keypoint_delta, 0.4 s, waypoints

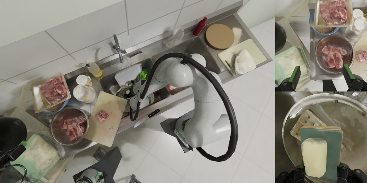R -80 1126 194, -40 91 -12, 90 41 15, 60. L -533 587 -117, -22 87 45, 90 0 44, 91. Camera 1282, 0 98 22, 100 0 0

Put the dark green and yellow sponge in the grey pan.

R493514503530515509458483498
